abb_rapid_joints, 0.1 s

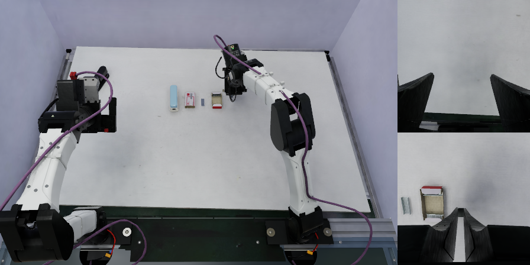R joints 21 133 113 -39 9 18, 512 -126 53, 52 2 -85, 3 -100 -1, 10. L joints 1 67 60 -43 1 1, 294 315 175, 64 1 -77, 1 -100 0, 94. Camera -175 12 948, 49 -1 -87, 0 -100 1
T_ROB_R: MoveAbsJ [21.3,133.3,112.7,-39.4,9.0,17.8], vmax, fine, tool0;
T_ROB_R: g_MoveTo 10.5;
T_ROB_L: MoveAbsJ [1.3,67.0,59.5,-43.1,1.5,0.5], vmax, fine, tool0;
T_ROB_L: g_MoveTo 94.1;

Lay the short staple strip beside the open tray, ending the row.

T_ROB_R: MoveAbsJ [21.3,133.6,112.7,-38.5,8.8,17.8], vmax, fine, tool0;
T_ROB_R: g_MoveTo 3.9;
